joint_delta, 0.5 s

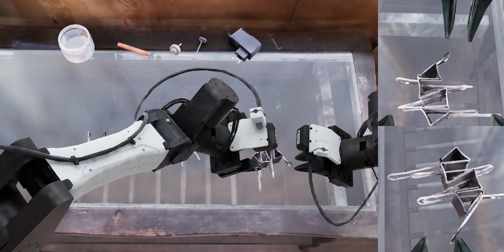R joints -7 90 47 -48 -42 -91, 250 -227 69, 7 67 -74, 99 -11 -1, 19. L joints -51 114 76 -10 26 26, 266 -128 94, 4 -74 -67, -100 -5 0, 61. Camera -6 1 877, 38 -1 -92, 0 -100 1

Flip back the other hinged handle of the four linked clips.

R500490494506489508499 L505524501510490501501
